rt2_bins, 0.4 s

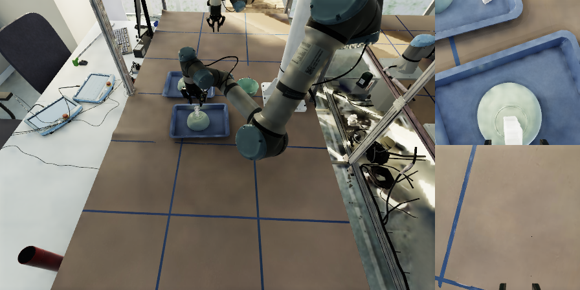R 449 -506 177, 0 0 -100, -97 -25 0, 30. L 527 239 158, -4 -10 -99, -96 27 1, 54. Camera 382 1126 999, 2 -59 -81, -100 -3 0

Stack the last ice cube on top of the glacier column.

0 128 128 128 128 128 128 168 128 130 146 128 128 128 0
